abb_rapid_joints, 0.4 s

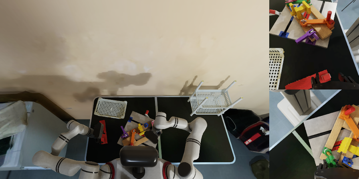R joints 67 82 -121 -105 -98 -102 -240, 267 -124 191, 0 0 -100, 62 78 0, 24. L joints -15 -58 107 105 85 78 251, 242 266 151, 1 -33 -94, -99 12 -5, 59. Camera -12 21 1329, 50 0 -87, 0 -100 0
T_ROB_R: MoveAbsJ [67.2,82.3,-121.4,-105.0,-98.4,-102.4,-240.0], vmax, fine, tool0;
T_ROB_R: g_MoveTo 23.8;
T_ROB_L: MoveAbsJ [-14.9,-57.6,106.8,105.2,85.3,77.6,250.8], vmax, fine, tool0;
T_ROB_L: g_MoveTo 58.9;

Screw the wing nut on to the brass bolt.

T_ROB_R: MoveAbsJ [68.1,85.3,-123.9,-102.8,-100.9,-100.7,-243.4], vmax, fine, tool0;
T_ROB_R: g_MoveTo 0.0;
T_ROB_L: g_MoveTo 58.6;
